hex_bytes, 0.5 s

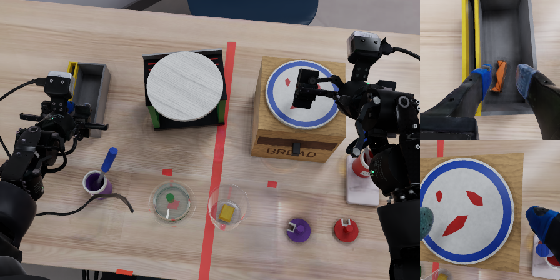R 206 704 356, -14 80 59, 98 20 -4, 93. L -267 839 379, 8 71 70, 99 1 -13, 24. Camera 899, 0 94 34, 100 0 0

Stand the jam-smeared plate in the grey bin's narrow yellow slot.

79E7FF87680B7F77F700095F856651810864880BEF
